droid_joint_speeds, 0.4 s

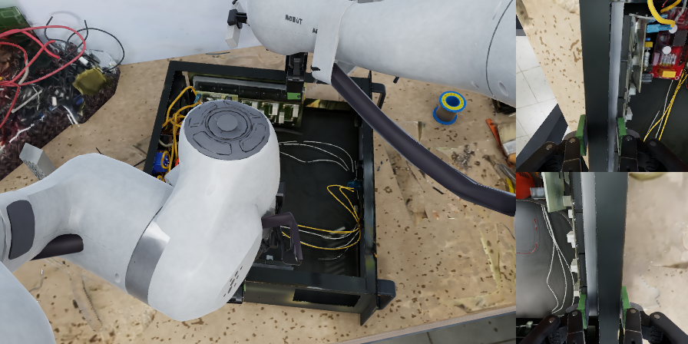R joints 7 51 12 -66 -11 116 -55, 737 -136 102, -2 1 -100, 97 -25 -2, 37. L joints -24 9 -13 -132 3 140 -115, 412 21 116, -2 3 -100, 97 -24 -3, 35. Camera 204 30 771, 48 -9 -87, -19 -98 0

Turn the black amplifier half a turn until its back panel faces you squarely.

[0.01, 0.00, 0.00, 0.00, -0.01, 0.00, -0.02, 1.00, -0.02, 0.00, 0.00, -0.01, 0.02, 0.00, -0.07, 1.00]
